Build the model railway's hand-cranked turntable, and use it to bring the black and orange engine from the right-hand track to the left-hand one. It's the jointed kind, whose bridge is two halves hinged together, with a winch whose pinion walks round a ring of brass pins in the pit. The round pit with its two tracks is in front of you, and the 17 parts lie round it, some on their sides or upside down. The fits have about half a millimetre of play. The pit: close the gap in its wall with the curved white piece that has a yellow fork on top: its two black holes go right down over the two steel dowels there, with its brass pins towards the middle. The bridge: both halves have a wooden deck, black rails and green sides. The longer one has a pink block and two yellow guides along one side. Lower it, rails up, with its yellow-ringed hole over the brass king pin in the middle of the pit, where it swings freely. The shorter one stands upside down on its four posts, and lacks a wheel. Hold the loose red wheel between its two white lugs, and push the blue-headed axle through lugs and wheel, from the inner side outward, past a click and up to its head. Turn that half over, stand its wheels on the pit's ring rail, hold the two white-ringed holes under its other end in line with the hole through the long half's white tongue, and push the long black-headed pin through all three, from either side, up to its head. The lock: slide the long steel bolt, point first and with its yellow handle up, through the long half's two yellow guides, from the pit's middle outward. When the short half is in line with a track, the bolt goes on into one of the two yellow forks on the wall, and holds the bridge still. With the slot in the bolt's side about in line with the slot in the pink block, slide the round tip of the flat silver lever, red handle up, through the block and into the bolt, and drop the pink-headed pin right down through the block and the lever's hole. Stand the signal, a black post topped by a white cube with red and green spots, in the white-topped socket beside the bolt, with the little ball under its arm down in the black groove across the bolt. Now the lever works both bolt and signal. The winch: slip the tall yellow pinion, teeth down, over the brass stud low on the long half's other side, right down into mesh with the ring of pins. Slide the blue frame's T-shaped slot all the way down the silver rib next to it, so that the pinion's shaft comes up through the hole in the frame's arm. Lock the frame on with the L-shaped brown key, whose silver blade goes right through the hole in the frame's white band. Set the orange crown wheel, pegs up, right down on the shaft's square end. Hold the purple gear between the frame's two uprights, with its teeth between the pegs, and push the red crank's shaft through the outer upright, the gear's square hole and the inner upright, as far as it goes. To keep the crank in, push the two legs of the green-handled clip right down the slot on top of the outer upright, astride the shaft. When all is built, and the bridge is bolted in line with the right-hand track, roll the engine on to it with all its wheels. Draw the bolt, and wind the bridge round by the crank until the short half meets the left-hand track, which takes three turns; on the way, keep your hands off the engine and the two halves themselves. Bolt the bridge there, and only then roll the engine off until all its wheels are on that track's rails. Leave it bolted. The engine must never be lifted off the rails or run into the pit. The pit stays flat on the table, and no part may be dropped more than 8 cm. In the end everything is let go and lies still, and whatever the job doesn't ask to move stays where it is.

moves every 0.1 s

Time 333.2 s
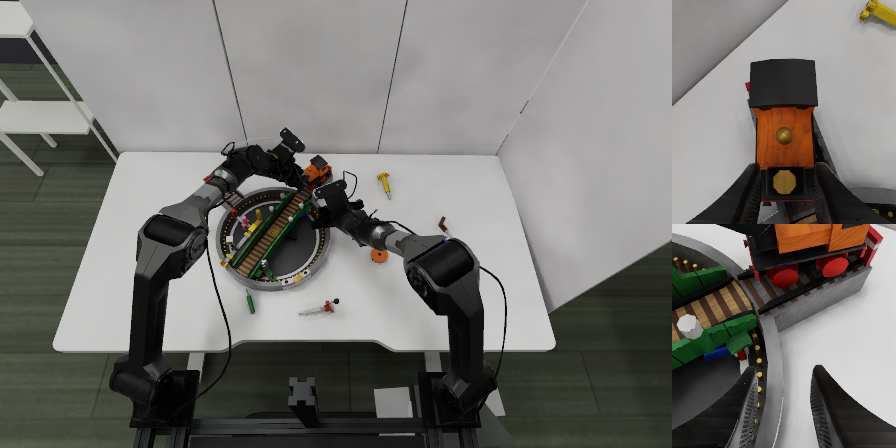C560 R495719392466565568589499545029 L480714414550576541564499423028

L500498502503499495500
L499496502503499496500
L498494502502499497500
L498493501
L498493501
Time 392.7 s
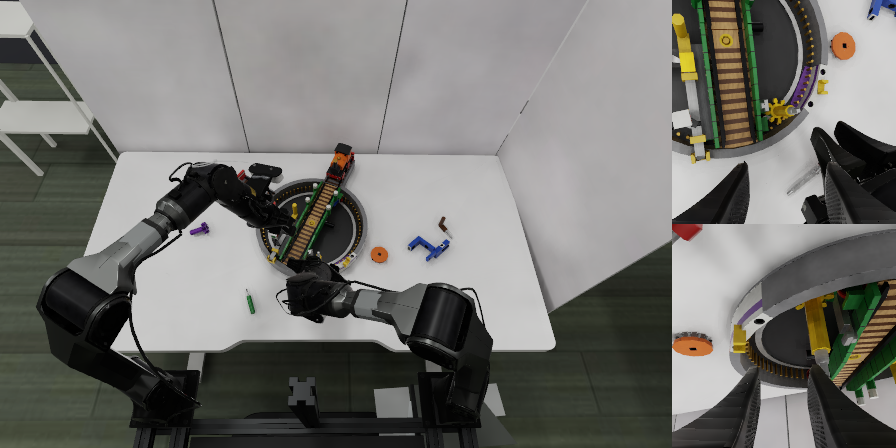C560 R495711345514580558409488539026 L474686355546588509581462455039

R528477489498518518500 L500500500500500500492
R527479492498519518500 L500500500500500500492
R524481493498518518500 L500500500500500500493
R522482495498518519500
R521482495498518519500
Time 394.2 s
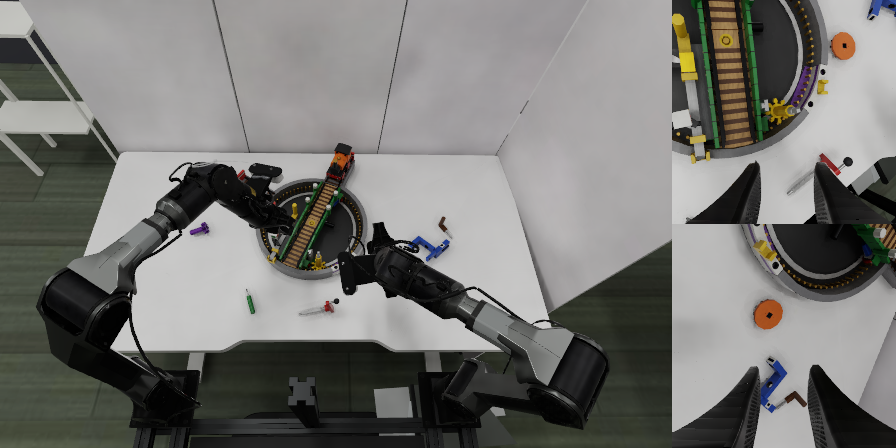C560 R523686341497584553486447583026 L474686355546588509581462455028

R512484501501518520500
R511483502501517521500
R510483502502517521500 L510504503502501501500
R510482503502517521500 L519508505503501502500
R508483503502516519500 L530513508505502503500
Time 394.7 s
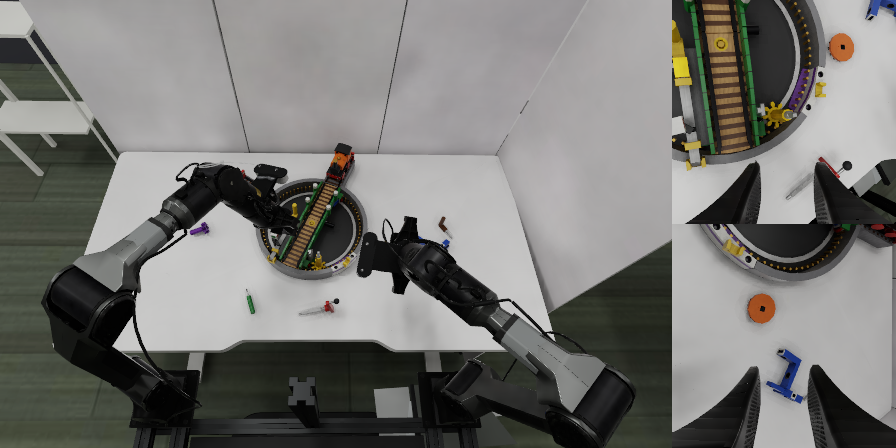C560 R530680341491582556521446582026 L477688356546589509581463454028

R507485503502515517500 L537516510507502503500
R505487504502512515500 L536515511507502503500
R505486504502512515500 L537515511508502502500
R504486504503511515500 L538515511509502501500
R504485504503512515500 L540515510509502501500
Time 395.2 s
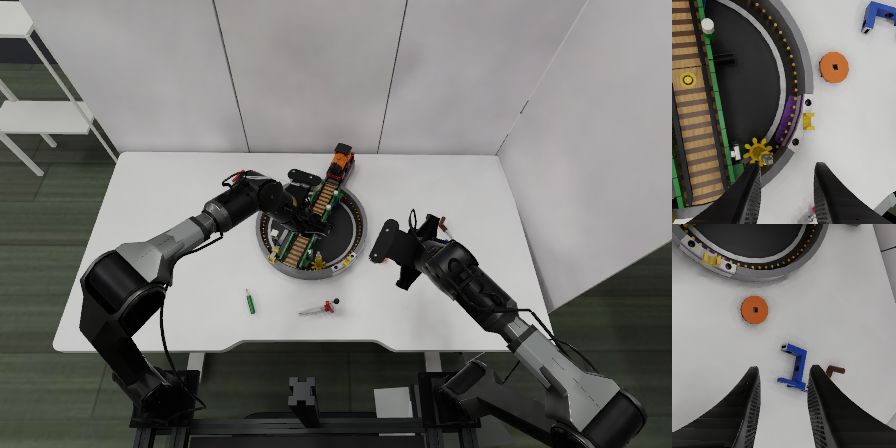C560 R535676342488580559544451575026 L492695359543589515580470448028

R504485505503512515500 L541515509509502500500
R505485506503512514500 L542515509509501499500
R504484506503512514500 L542514509509501499500
R504483507504512515500 L542514508510502498500
R504481507504512516500 L543514506510502497500
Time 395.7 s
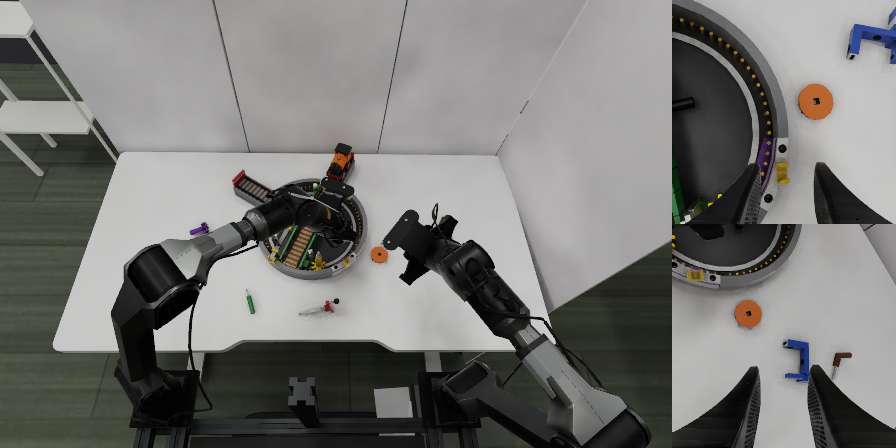C560 R540673342488578562563458565026 L508703361544587522578475442028

R504479508505512515500 L543513506510502497500
R504479508505512515500 L544513504509502496500
R504479509505512515500 L544513503509503495500
R504479509505512515500 L544512503509503495500
R504478509505511515500 L544512502509503494500
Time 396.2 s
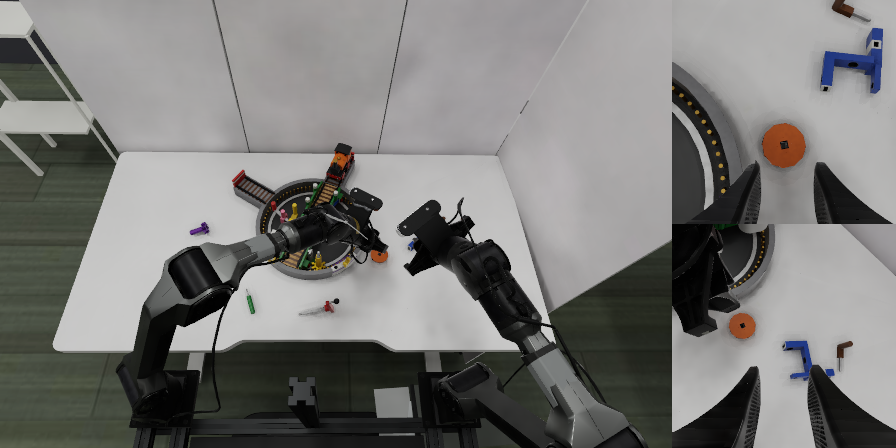C560 R544669343487575565579468552026 L525710362549582529575478437028

R504478510505512516500 L545512500509503493500
R504478510506512515500 L544511499509503493500
R503478511506512515500 L545511498508504492500
R504478511506512515500 L545511497508504492500
R504478512505512515500 L545510497508504491500
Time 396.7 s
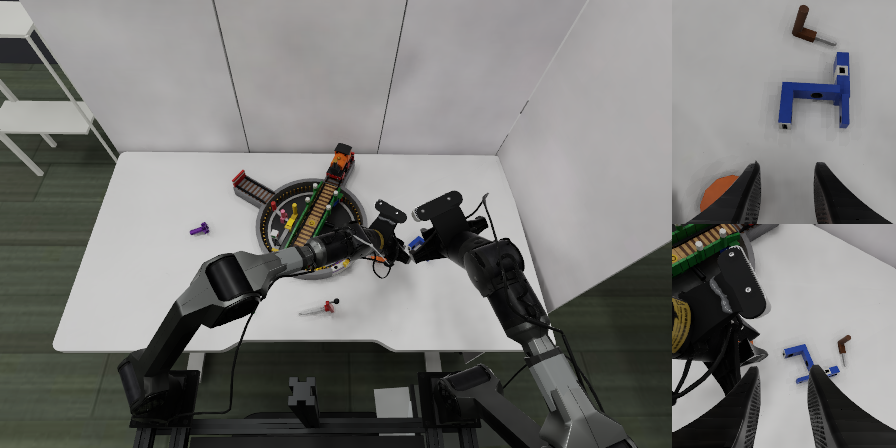C560 R547665345487571569591481536026 L542718362557575534570478432028

R503478514505512516500 L544510495508504491500
R502478516504511515500 L541508494507504491500
R501481516504510514500 L536507494506504492500
R499485514504507511500 L526502495505503493500
R497489515503505508500 L521501496504503494500
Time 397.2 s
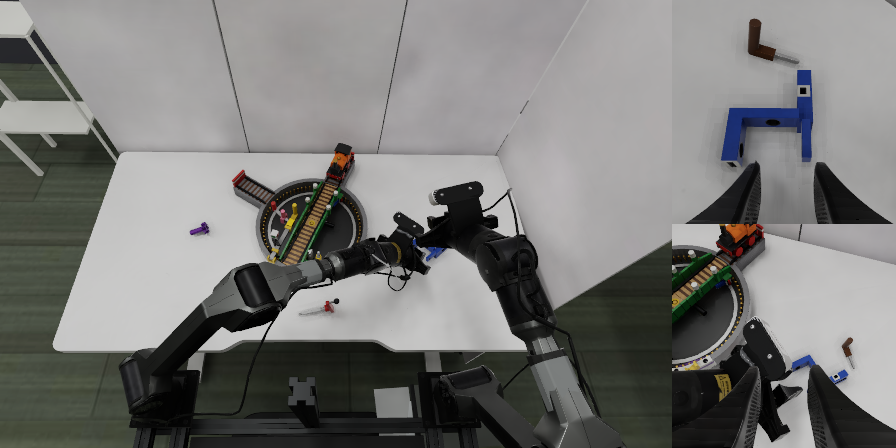C560 R549660348487568572597495523026 L554724360564568536566477428028

R495491517502503506500 L519500497504502495500
R495492517501503506500 L519500497503502495500
R495492516502502505500 L517501496503502496500
R496493514502502504500 L514499496502502496500
R496492511503501503500 L511499498502502497500
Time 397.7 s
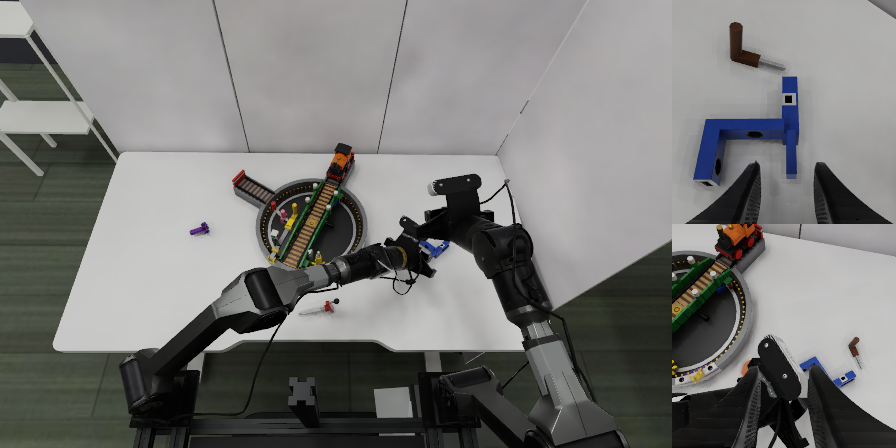C560 R548661351486569571598499520026 L559726360567565537564476427028

R497491510503501503500 L510500499502502497500
R497492509504501503500 L510501499502501498500
R497492508504500503500 L510502499
R497492508503500502500 L508500498
R498494506 L505498497
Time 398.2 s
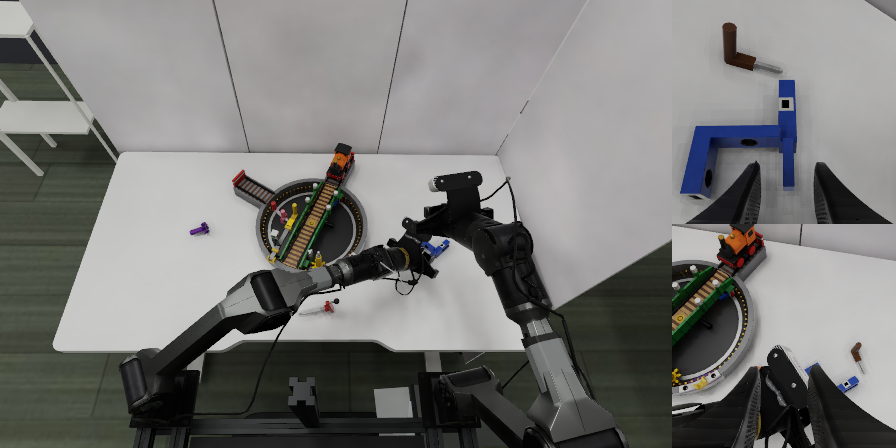C560 R548660352485568572598501519026 L561728361568563537563476427028

R498496504 L504496497
R499498502 L504496497
L503496497
L503497497
L503497497
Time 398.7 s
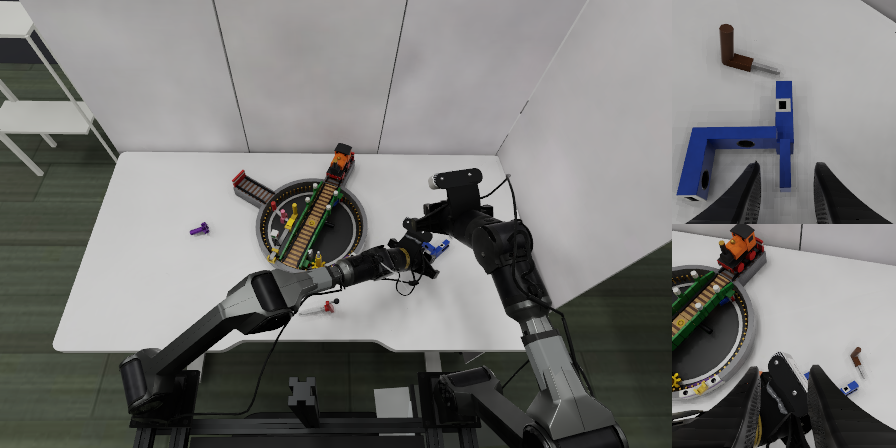C560 R548659353485567573598501519026 L562728360568563537563476426028

L502497498
L501498499
hold
hold
hold
L502504502
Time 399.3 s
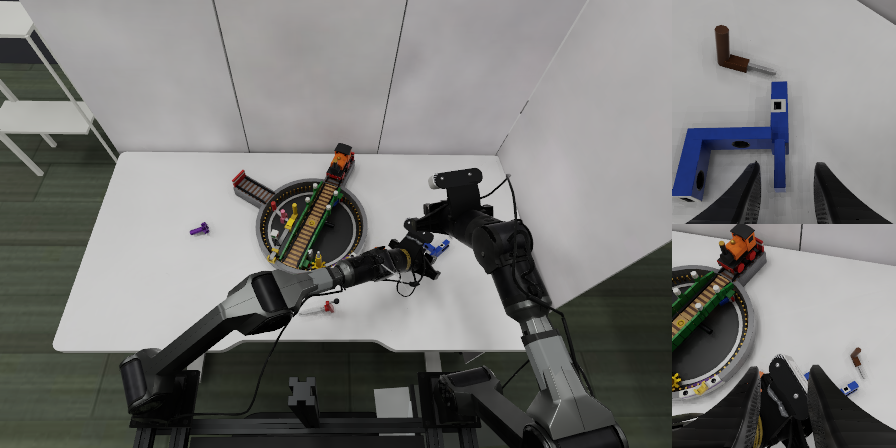C560 R548659353485567573598501519026 L562728360568563537563476426028

L504508503
L505511504499500499500
L503511503
L502511503
L502509504
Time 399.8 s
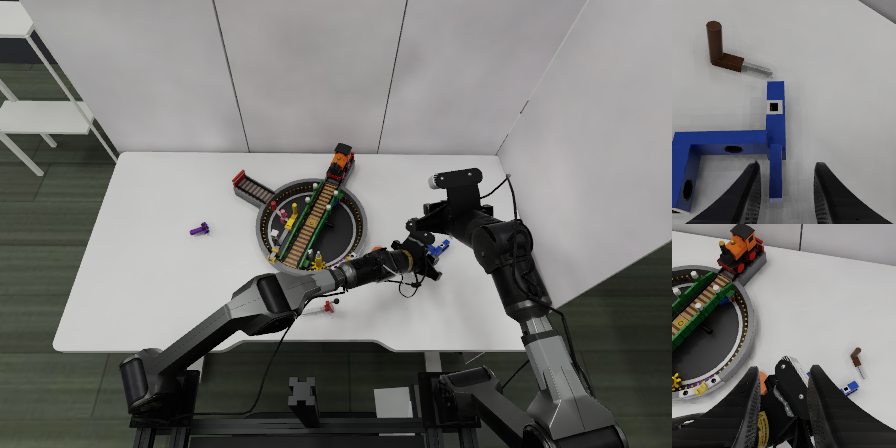C560 R548659353485567573598501519026 L564730360569562537562475426028

L502510505
L501511505
L500511505
L499510504
L498507504
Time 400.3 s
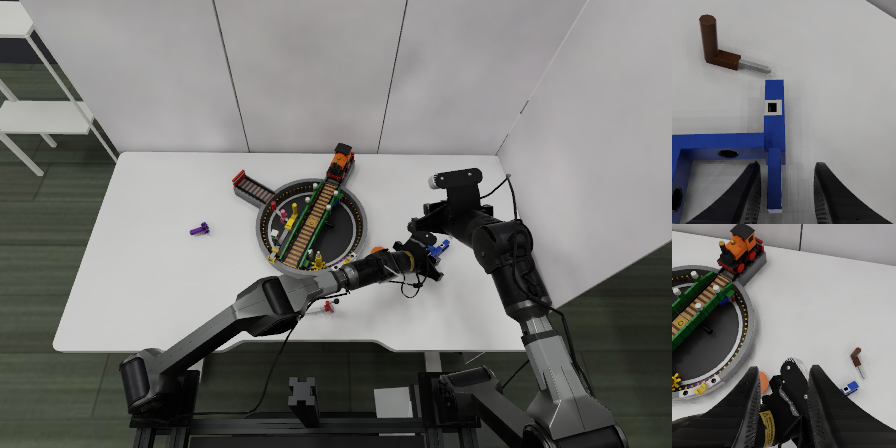C560 R548659353485567573598501519026 L566733361570562537562475425028

L498505504
L497504504
L497504503
L497504503
L497504503
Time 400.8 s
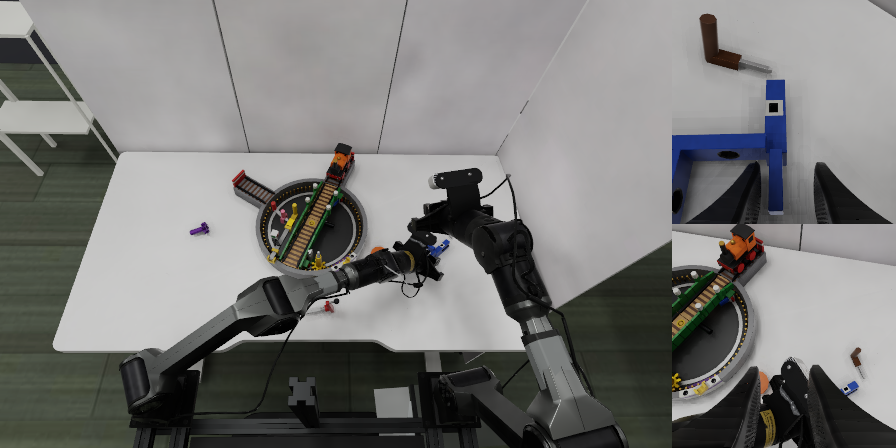C560 R548659353485567573598501519026 L566733361569562537562475426028

L497504502
L498503502
hold
hold
hold
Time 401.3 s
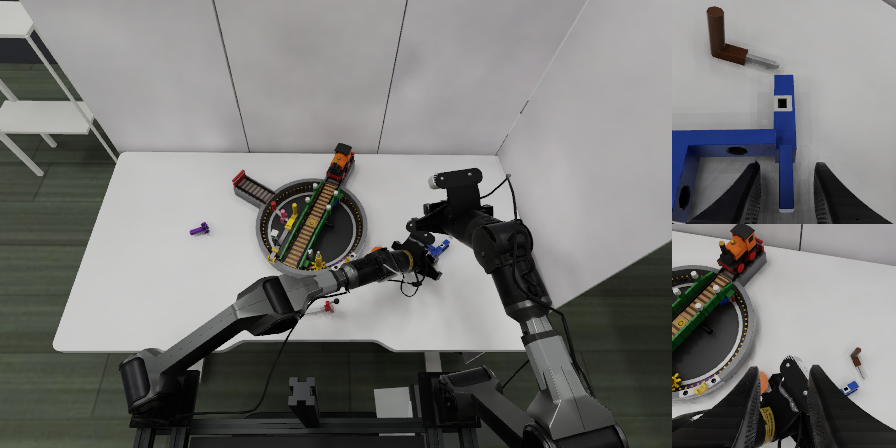C560 R548659353485567573598501519026 L565734362569563537562475426028

hold
hold
L500499500500501500472
L500499499500501500472
L500499500500500500486
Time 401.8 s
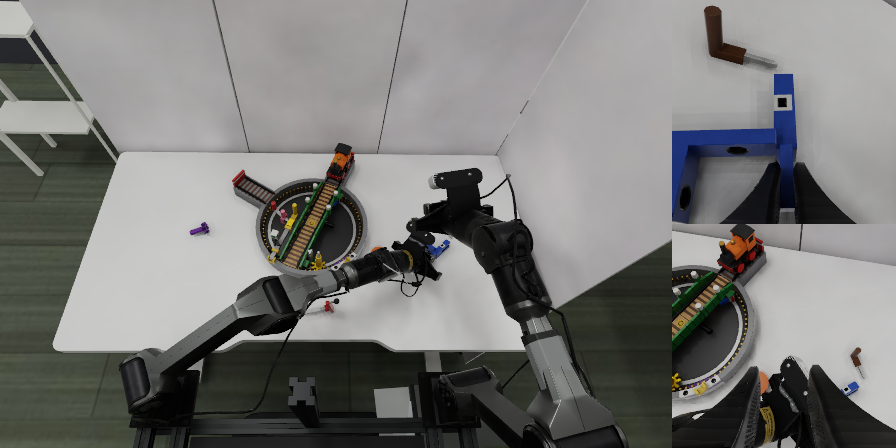C560 R548659353485567573598501519026 L565734362569563536562475426007

L500499500499500500494
L500499500499500500494
L500499500500500500494
hold
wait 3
L499489499
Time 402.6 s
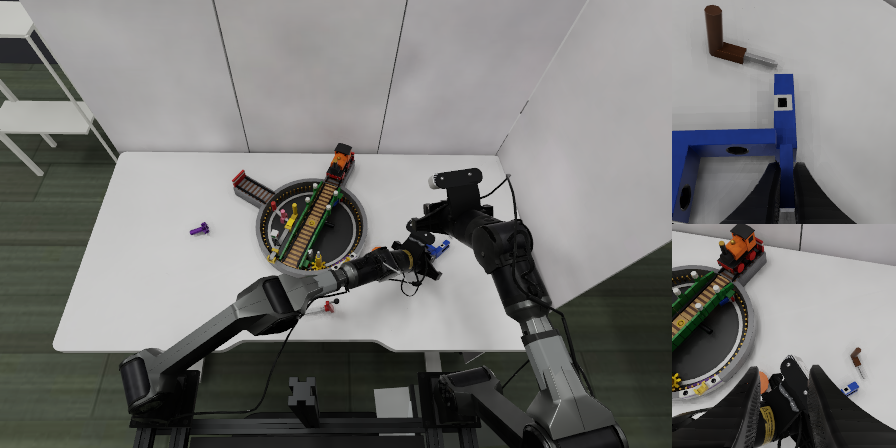C560 R548659353485567573598501519026 L565734362569563536562474426007

L497478499500500501494
L483476493500502506494
L471476488500503510494
L463480484500505512494
L460484484502507513494
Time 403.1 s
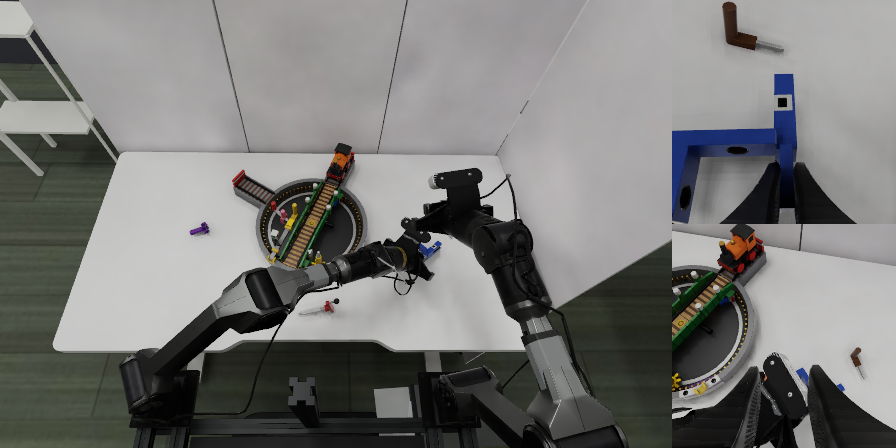C560 R548659353485567573598501519026 L556728358563571533562481424007

L459486485505509514494
L462488487506509513494
L461487488507511513494
L460487489509512514494
L467489492508511511494
